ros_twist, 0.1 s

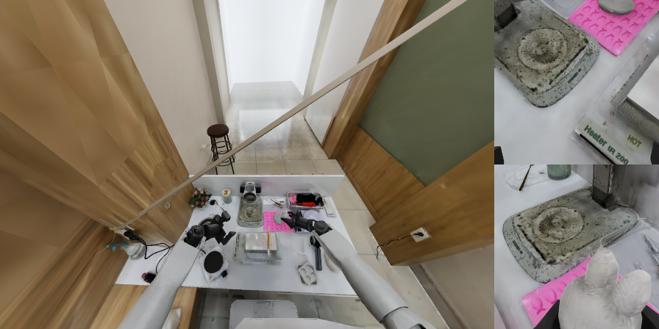R 540 -134 151, 54 73 -42, 80 -59 1, 39. L 451 187 231, 44 -54 -71, -78 -63 0, 89. Base. Camera 160 58 978, 71 3 -70, 0 -100 -4

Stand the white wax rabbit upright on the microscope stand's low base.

right_twist: {linear: {x: 0.029, y: 0.097, z: -0.052}, angular: {x: 0.10, y: -0.04, z: 0.29}}
right_gripper: {position: 0.033}
left_twist: {linear: {x: 0.000, y: 0.000, z: 0.000}, angular: {x: 0.00, y: 0.00, z: 0.00}}
left_gripper: {position: 0.090}
cmd_vel: {linear: {x: 0.000, y: 0.000}, angular: {z: 0.00}}
